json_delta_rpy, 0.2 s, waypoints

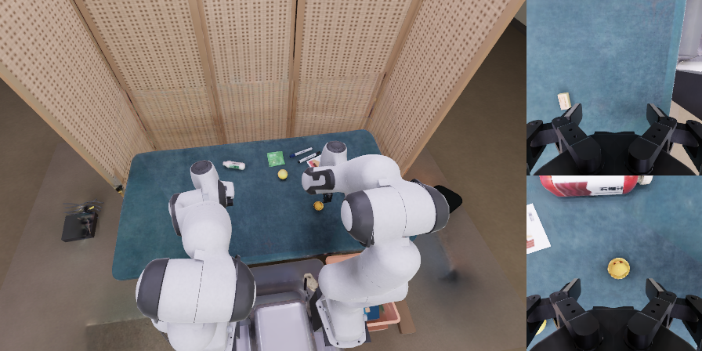R 442 -250 124, 2 -1 -100, -100 -5 -2, 85. L 351 217 169, -1 0 -100, -100 -6 1, 85. Camera -182 43 1198, 57 -2 -82, -7 -100 -2

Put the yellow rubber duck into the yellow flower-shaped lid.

{"right": {"position": {"x": -9.6, "y": 3.2, "z": 0.0}, "rotation": {"roll": 0.8, "pitch": 1.1, "yaw": 0.5}}}
